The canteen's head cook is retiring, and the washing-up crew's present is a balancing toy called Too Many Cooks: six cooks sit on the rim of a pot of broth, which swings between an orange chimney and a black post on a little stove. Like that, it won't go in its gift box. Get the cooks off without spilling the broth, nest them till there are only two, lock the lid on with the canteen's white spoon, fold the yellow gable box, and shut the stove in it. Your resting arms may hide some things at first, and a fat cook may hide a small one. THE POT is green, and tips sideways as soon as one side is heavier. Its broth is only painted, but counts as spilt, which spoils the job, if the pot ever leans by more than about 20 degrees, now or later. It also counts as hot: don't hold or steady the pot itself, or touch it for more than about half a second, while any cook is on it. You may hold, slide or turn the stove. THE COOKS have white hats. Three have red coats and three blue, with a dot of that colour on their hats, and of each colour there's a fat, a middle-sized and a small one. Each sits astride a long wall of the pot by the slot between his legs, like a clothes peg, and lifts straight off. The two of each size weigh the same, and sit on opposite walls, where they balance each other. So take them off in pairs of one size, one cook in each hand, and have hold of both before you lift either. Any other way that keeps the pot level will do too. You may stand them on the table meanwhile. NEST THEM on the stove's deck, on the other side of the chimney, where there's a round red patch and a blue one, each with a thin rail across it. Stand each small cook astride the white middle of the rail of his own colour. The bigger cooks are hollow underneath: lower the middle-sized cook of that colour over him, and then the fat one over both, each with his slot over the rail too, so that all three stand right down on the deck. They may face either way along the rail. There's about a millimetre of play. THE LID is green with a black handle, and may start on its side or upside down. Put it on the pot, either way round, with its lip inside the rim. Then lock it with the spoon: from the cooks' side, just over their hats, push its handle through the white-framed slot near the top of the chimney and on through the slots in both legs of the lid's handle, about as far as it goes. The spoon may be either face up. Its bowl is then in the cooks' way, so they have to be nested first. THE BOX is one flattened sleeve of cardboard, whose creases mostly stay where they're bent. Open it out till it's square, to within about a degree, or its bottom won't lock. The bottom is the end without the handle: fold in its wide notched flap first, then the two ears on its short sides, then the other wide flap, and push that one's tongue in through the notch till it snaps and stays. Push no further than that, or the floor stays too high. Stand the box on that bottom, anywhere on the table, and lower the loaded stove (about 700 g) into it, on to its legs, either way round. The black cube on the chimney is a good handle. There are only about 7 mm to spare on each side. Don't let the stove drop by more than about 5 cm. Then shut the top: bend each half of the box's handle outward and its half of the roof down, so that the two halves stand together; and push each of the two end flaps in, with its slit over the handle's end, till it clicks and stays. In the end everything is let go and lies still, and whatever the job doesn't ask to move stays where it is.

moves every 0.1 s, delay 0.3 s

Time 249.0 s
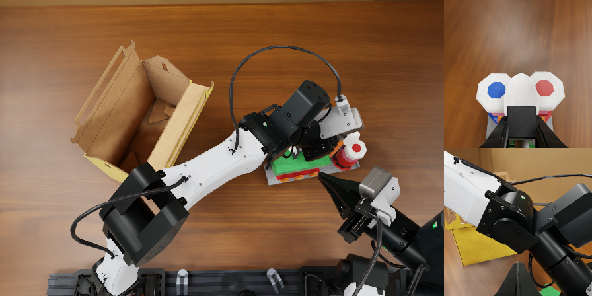C572 R536646289428515568569500573000 L559692320577561516519500402021

L499499500
L499497500
L499494500
L499491500
L499485500
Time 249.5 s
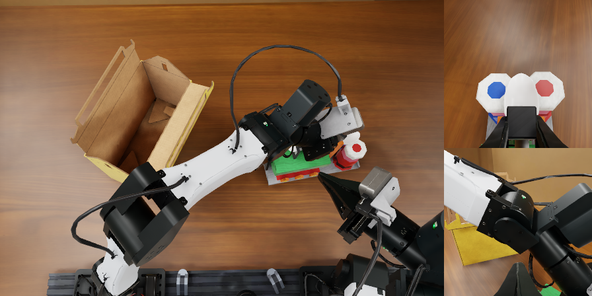C572 R536646289428515568569500573000 L560692320577562515519500402021

L500480500
L501474500502500497490
L502468501502499496490
L503461501502499495490
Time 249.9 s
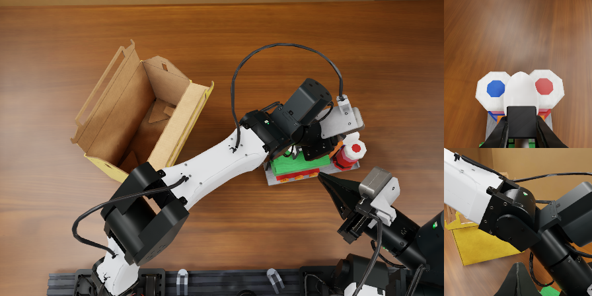C572 R536646289428515568569500573000 L559692320575564514519500402021

L503454502502499494490
L503446503503499493490
L504437504504499491490
L501427505506497489490
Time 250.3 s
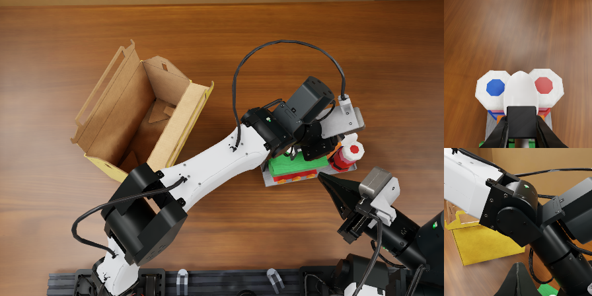C572 R536646289428515568569500573000 L558691319573567513519499402021

L499418506507495487490
L491411505507492487490
L484404504507490486490
L477393504509487484490
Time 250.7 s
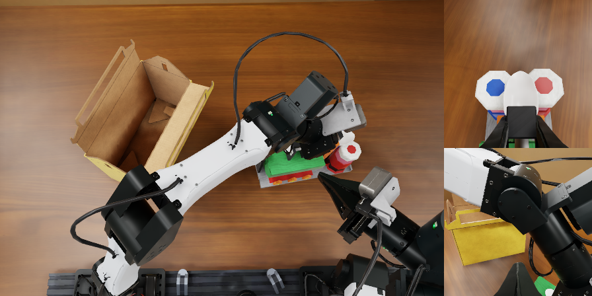C572 R536646289428515568569500573000 L556687319568572513521497402021

L472381505511485482490
L469374506513484481490
L466374506513483481490
L464381505512483482490
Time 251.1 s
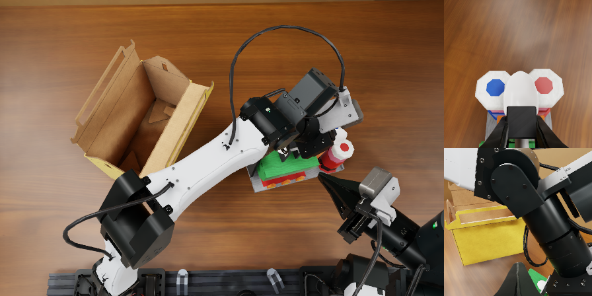C572 R536646289428515568569500573000 L551684319563576516529496404021

L461388506511482483490
L458394506511481484490
L456396507512480484490
L454396506512479484490
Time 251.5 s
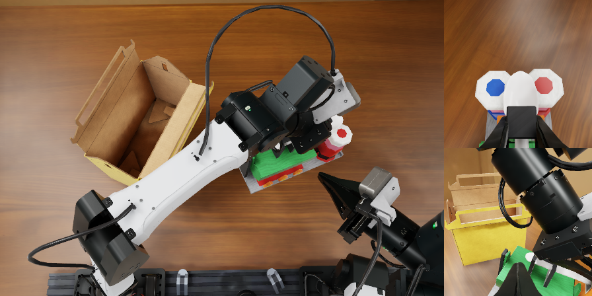C572 R536646289428515568569500573000 L543664318561574528543498410021

L452396504513479484490
L450399503513478484490
L448403502513478484490
L446408502513477485490
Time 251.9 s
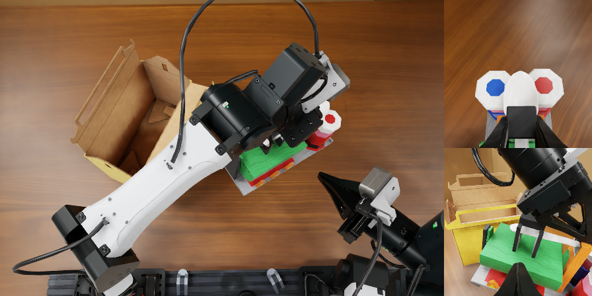C572 R536646289428515568569500573000 L535653319556575536555500416021

L444412501513476485490
L442418502514477486490
L440423504514478486490
L437430506513480487490
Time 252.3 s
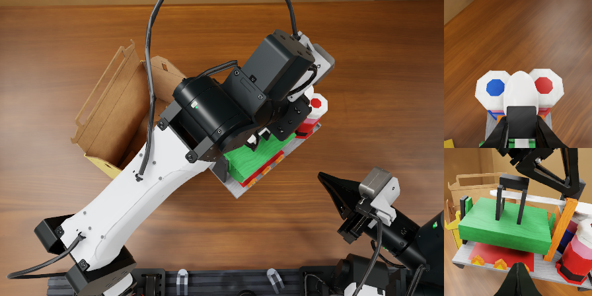C572 R536646289428515568569500573000 L524639319548574547569501428021

L435435506513481487490
L435440507514484488490
L435444506514487489490
L436449504513490490490
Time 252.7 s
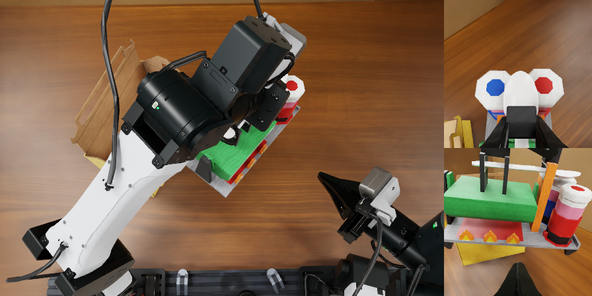C572 R536646289428515568569500573000 L513632322541573555578502438021

L438456502512492491490
L442464500510495493490
L446468500510496494490
L450469500510498494490
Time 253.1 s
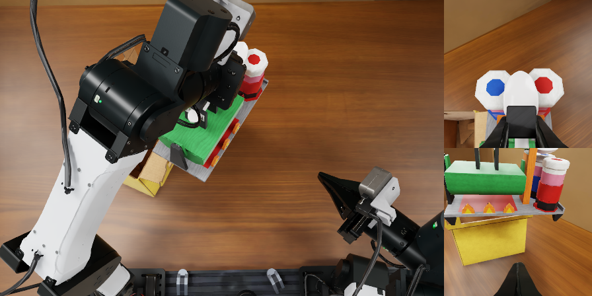C572 R536646289428515568569500573000 L495625329535569564587502451021

L452469499510498495490
L455468498511499495490
L458469495511499495490
L465473493511500495490
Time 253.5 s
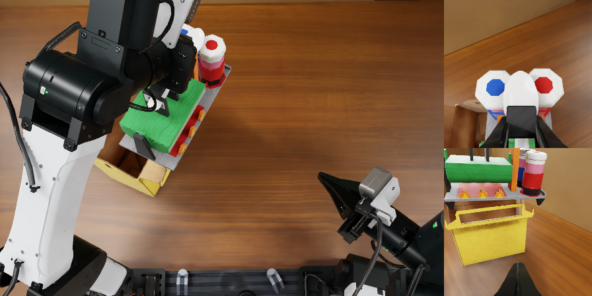C572 R536646289428515568569500573000 L479626334531570565590501456021

L471477491511501496490
L479480489512502496490
L483482488512502496490
L487484485512502496490
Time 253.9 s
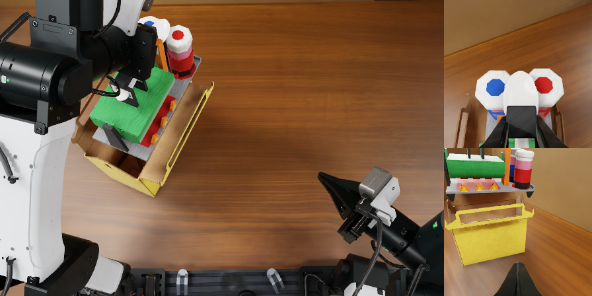C572 R536646289428515568569500573000 L467628338528570565592500460021

L489485485512502496490
L491484485512502496490
L492482485512501496490
L494478486512501496490
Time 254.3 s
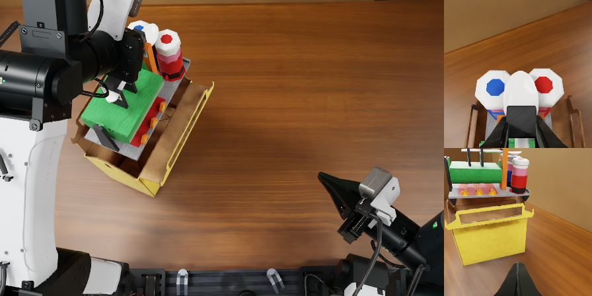C572 R536646289428515568569500573000 L462634340529570565591500459021

L495475486512501496490
L495475486510501496490
L495474487510500496490
L496474487510500496490
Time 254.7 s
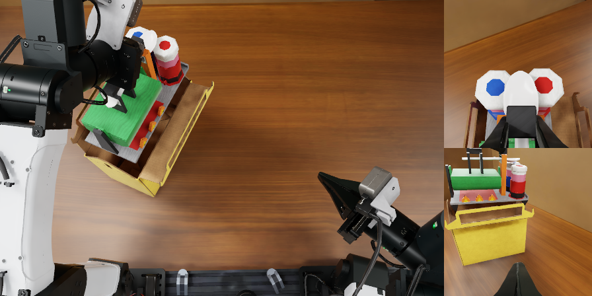C572 R536646289428515568569500573000 L461637339530569566591500459021

L496474487510500497490
L496474488509500497490
L496474488509500497490
L497474488509500497490
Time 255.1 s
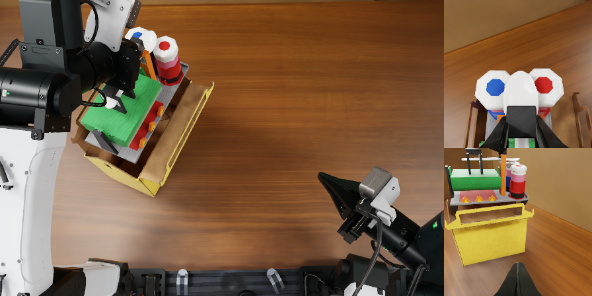C572 R536646289428515568569500573000 L461637339531568566591500458021

L498476490508500497490
L500482493506501498490
L501492497503500499490
L501499502
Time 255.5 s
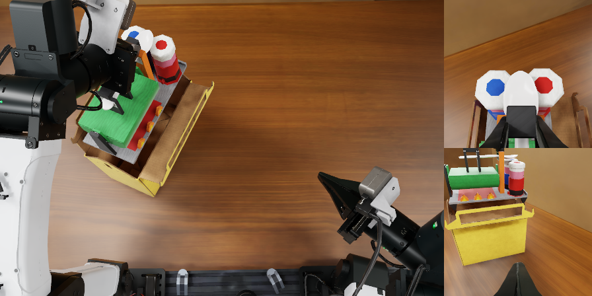C572 R536646289428515568569500573000 L460633337531564570591501459021

L500501503
L500502502
L500502502
L499504502
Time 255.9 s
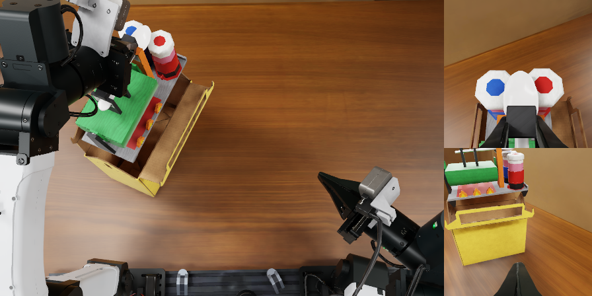C572 R536646289428515568569500573000 L460630336533561572591501458021

L498507502498500500490
L497510502
L497511502497500501490
L497512502497500501490
L497510502
L497512502497500502490
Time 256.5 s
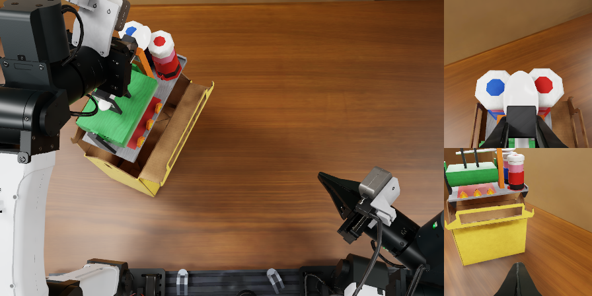C572 R536646289428515568569500573000 L460632336532562571591500459021

L496511501497501502490
L497508501
L498507501
L499507501
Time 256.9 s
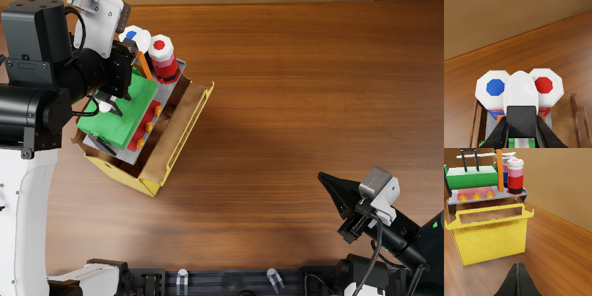C572 R536646289428515568569500573000 L459634337532564570591500459021

L499507501
L499507501
L499507501
L500506501
L500506501
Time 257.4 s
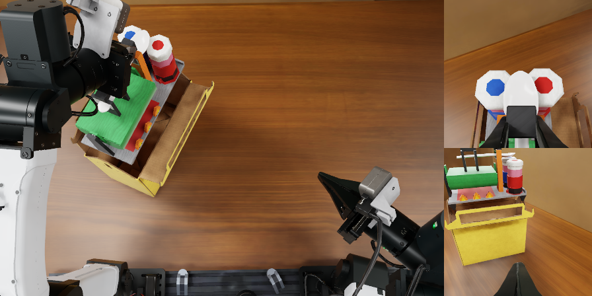C572 R536646289428515568569500573000 L459634337531564570591500459021

L501504501
L501504502
L500503502
L500502501
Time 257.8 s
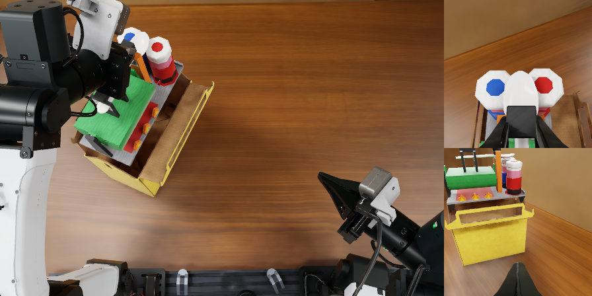C572 R536646289428515568569500573000 L459635336532565570591501458021

hold
hold
hold
L500505500
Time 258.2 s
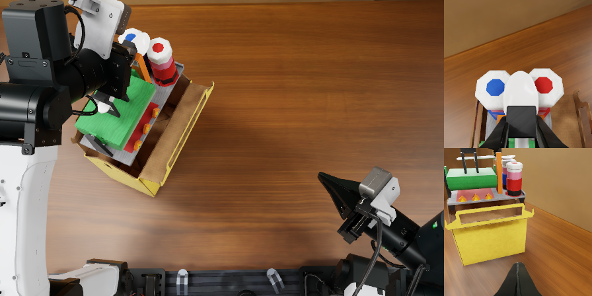C572 R536646289428515568569500573000 L459636337532565569591500458021

L500511500
L499514499
L499510497
L498503494504500499490
L499499492506500499490
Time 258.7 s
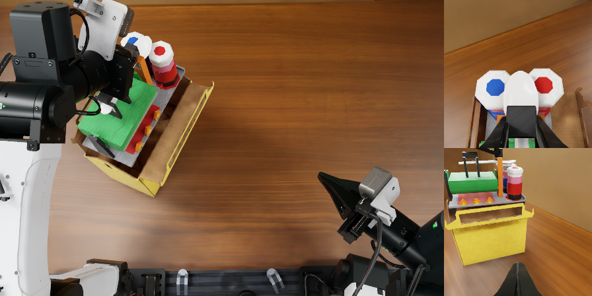C572 R536646289428515568569500573000 L459642338532568566591499458021

L499496491507500499490
L499497491506500499490
L499499492505500499490
L499501493505500499490
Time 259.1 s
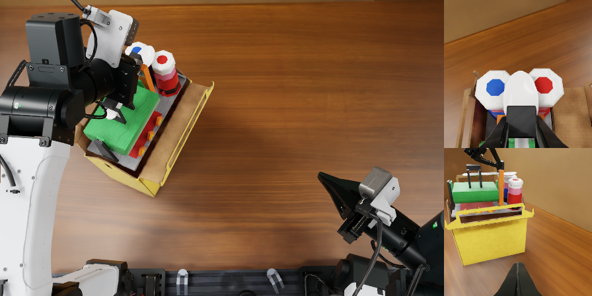C572 R536646289428515568569500573000 L458649338531568566591499458021

L499511494505500499490
L499519493505500499490
L499513493504500500490
L500516493
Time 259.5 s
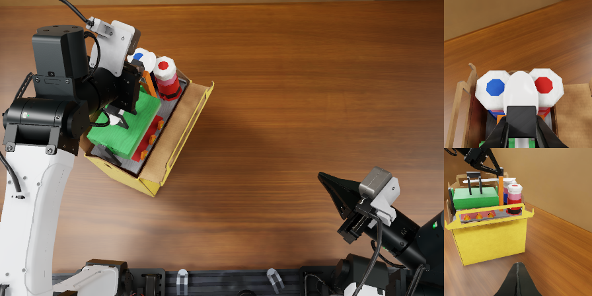C572 R536646289428515568569500573000 L458654338532567567591499458021

L500518495505500500490
L500509495505500500490
L500515494503500500490
L500518496505500499490
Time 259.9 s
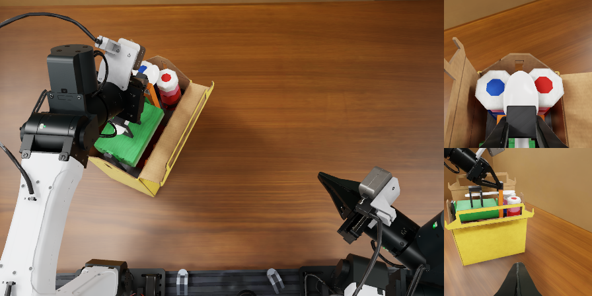C572 R536646289428515568569500573000 L458664338532567567591499458021

L499511497505500499490
L499516495
L500518497502500500490
L501519499
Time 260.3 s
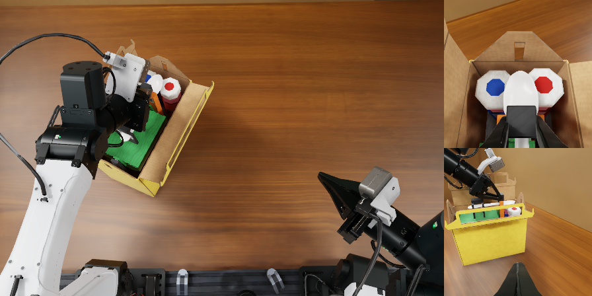C572 R536646289428515568569500573000 L458676337532567567591499458021

L500515498
L500512499
L500508500
L500507501
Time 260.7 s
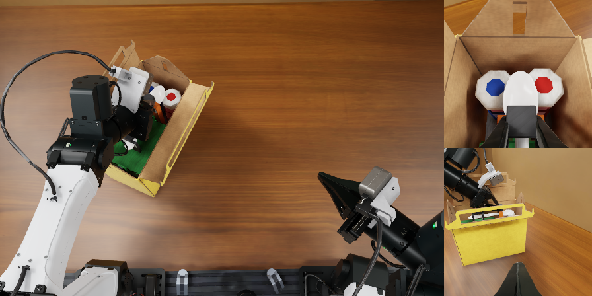C572 R536646289428515568569500573000 L458684336532567567591498458021

L500507501
L500508501
L500506500
L500508500
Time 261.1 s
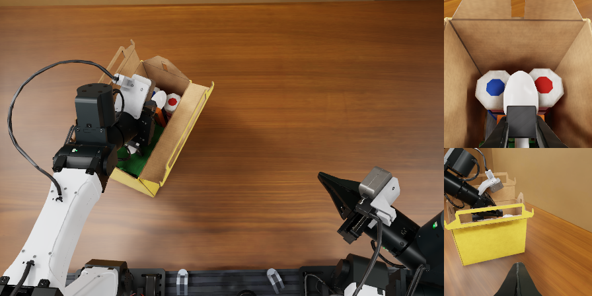C572 R536646289428515568569500573000 L458689336532566568591499458021

L500510499
L499512499
L499507498499500500490
L499504497500500500490
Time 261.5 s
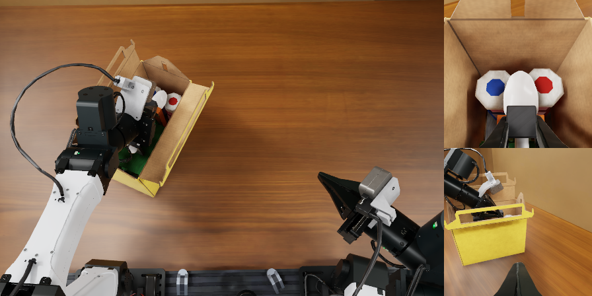C572 R536646289428515568569500573000 L458689336532564569591500458021

L499504497
L499504497
L499504497
L499504497
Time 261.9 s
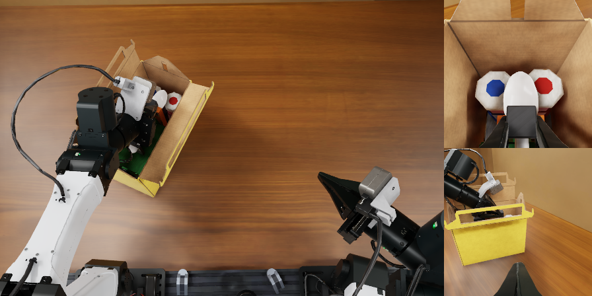C572 R536646289428515568569500573000 L458690336533564570591500458021

L499504497
L499504497
L499504497
L499504497
L499504497
L499503498
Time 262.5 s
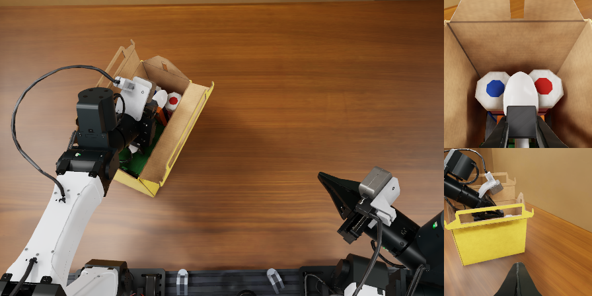C572 R536646289428515568569500573000 L458690336533563570590500457021

L499503498
L499503498
L499503498
L499503499
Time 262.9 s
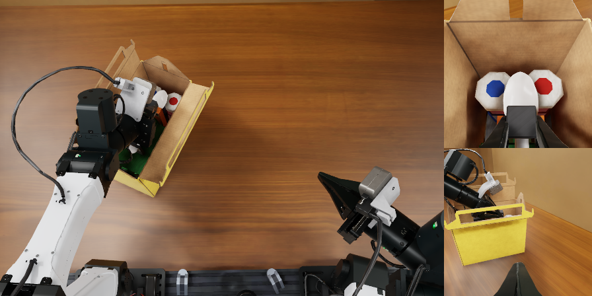C572 R536646289428515568569500573000 L458690336533563570590501457021

L499503499
L499503499
L499503499
L499502499
L499502499
L499502499
L499502499
L499502500
L499502500
L499502500
L499502500
L499502500499499500514
L499502500499499500513
L499502500499499500511
L500499502
L500482504503500500500
L500465506506500500500
L505453505506501500500
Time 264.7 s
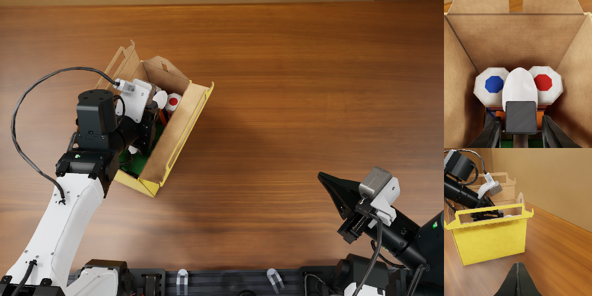C572 R536646289428515568569500573000 L458690335533564569591499458032

L510441507509503499500
L511434505508503499500
L511432503507502499500
L512428502507502499500
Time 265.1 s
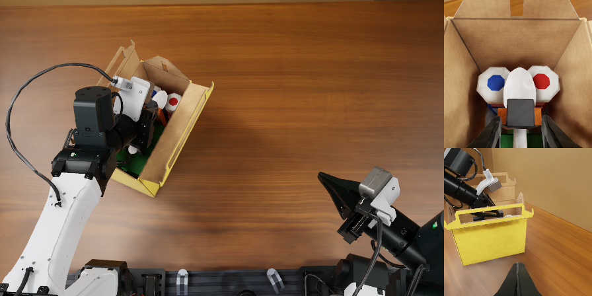C572 R536646289428515568569500573000 L458684335532565569591499458032

L512427501508502499500
L514433492508502499506
L517439483508502499506
L524454471505502500505
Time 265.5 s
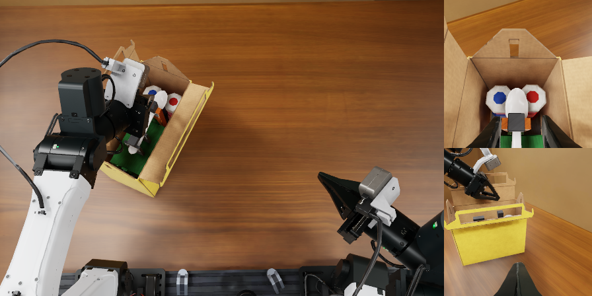C572 R536646289428515568569500573000 L459669334532565569591499458032

L529463466503502500500
L532475463499501500500
L532482463497499500500
L529494467497497501500
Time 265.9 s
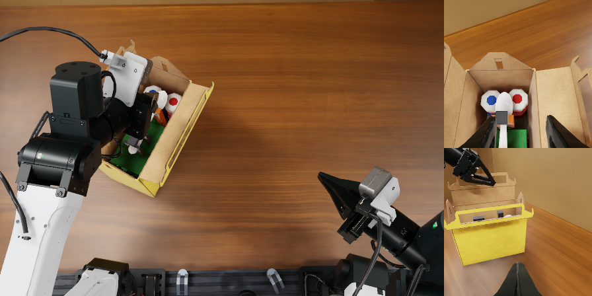C572 R536646289428515568569500573000 L464656327533565568590500456039

L524502471497496501500
L514507481499495500500
L507514489499495500500
L503513494500496500500
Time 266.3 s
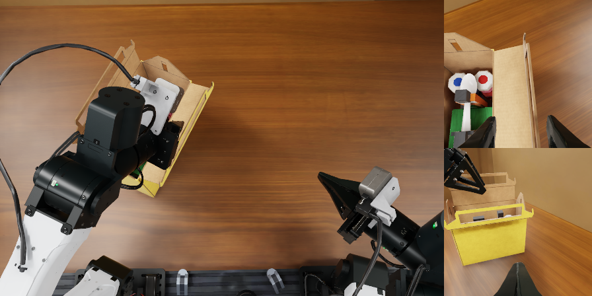C572 R536646289428515568569500573000 L477655312534571561588499452040

L504508497
L502505501500499500500
L500505504500498500500
L501503504
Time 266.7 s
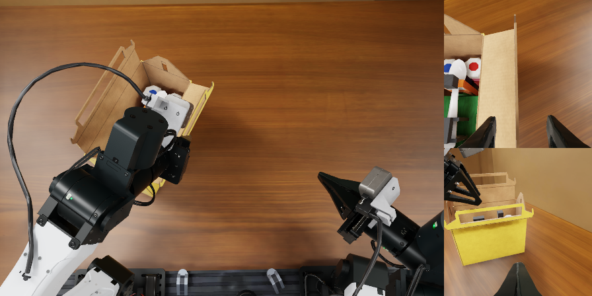C572 R536646289428515568569500573000 L478660309531573561590499456040

L502503503
L503501503
L503501503
L503501503
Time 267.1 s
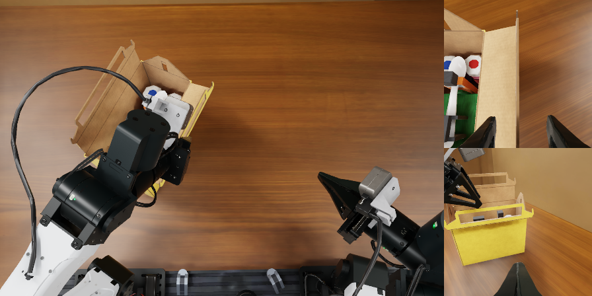C572 R536646289428515568569500573000 L478661309530573561590499457040

L503501503
L502502502
L501502501
hold
hold
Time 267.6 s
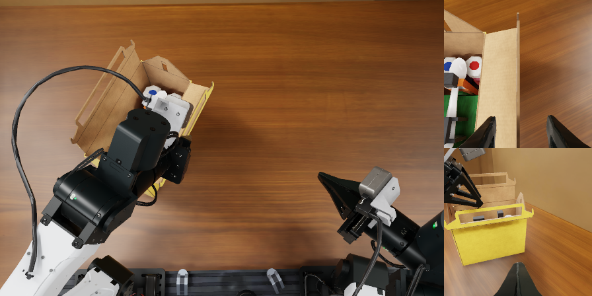C572 R536646289428515568569500573000 L478661309530573562591499458040

hold
L500505500
L500509499
L499512497499501501494
L499509497500500500494
L499505497
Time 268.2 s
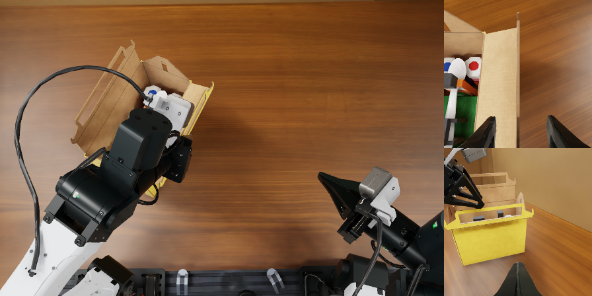C572 R536646289428515568569500573000 L478662310530573562591499458040

L498503497
L498502496
L498503497
L498501497
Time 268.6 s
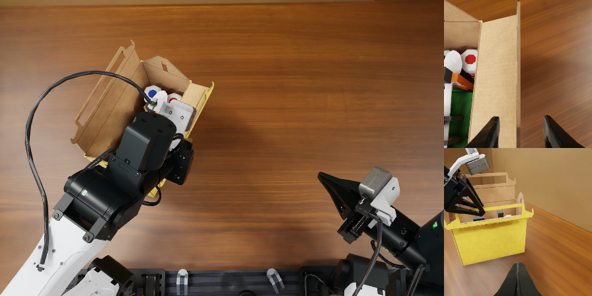C572 R536646289428515568569500573000 L478667310529574560591499458034

L499498497
L499495498
L499494498502500499466
L499494498502500499466
